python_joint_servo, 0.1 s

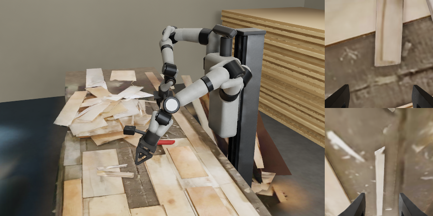R joints -86 51 -97 -131 51 84 -18, 245 -195 70, -7 -33 -94, 97 -23 1, 29. L joints 38 143 41 -95 110 31 -25, 547 358 84, 44 -21 -87, -43 -90 1, 53. Camera 919 1637 781, -32 -88 -34, -94 34 0
right.servo_j([-1.507, 0.892, -1.688, -2.279, 0.885, 1.462, -0.316])
right.gripper.move(0.029)
left.servo_j([0.667, 2.503, 0.721, -1.652, 1.918, 0.547, -0.434])
left.gripper.move(0.053)

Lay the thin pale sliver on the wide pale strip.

right.servo_j([-1.562, 0.870, -1.744, -2.250, 0.939, 1.414, -0.298])
right.gripper.move(0.028)
left.servo_j([0.629, 2.471, 0.708, -1.677, 1.892, 0.550, -0.441])
left.gripper.move(0.054)
